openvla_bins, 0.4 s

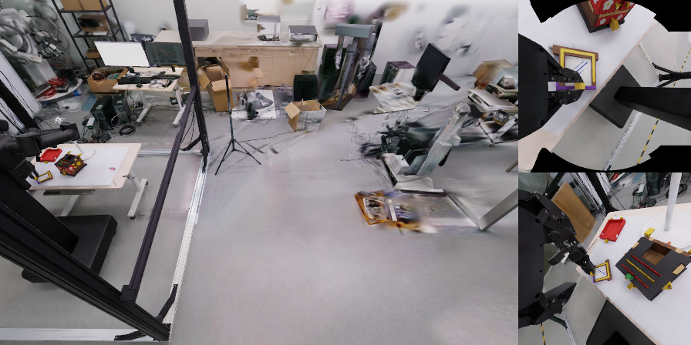R -1847 -129 2082, -56 45 69, 34 89 -31, 108. L -1979 47 2211, 36 86 37, -73 50 -46, 17. Camera 1713, 0 -67 -74

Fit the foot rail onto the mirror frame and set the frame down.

128 127 128 129 128 129 255 128 130 132 128 128 128 0
